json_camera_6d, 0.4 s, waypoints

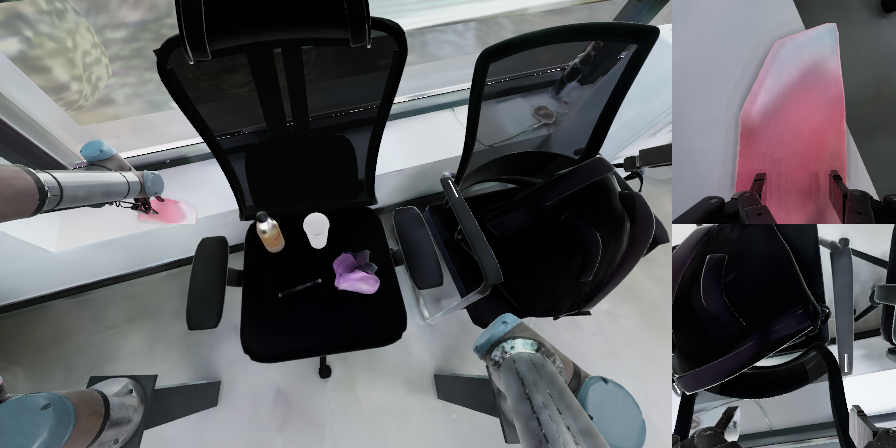R 533 -102 451, 1 -1 100, -100 3 1, 88. L -707 -70 1059, -1 47 88, -11 88 -47, 54. Camera 950, 0 -47 -88
{"right": {"position": [0.533, -0.102, 0.451], "rotation": [0.029, 0.999, 0.014, -1.000, 0.029, 0.007], "gripper": 0.088}, "left": {"position": [-0.707, -0.070, 1.059], "rotation": [0.993, 0.104, -0.048, -0.114, 0.876, -0.470], "gripper": 0.054}}

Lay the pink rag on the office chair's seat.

{"right": {"position": [0.533, -0.102, 0.451], "rotation": [0.029, 0.999, 0.014, -1.000, 0.029, 0.007], "gripper": 0.088}, "left": {"position": [-0.703, -0.060, 1.088], "rotation": [0.993, 0.104, -0.049, -0.114, 0.875, -0.471], "gripper": 0.054}}
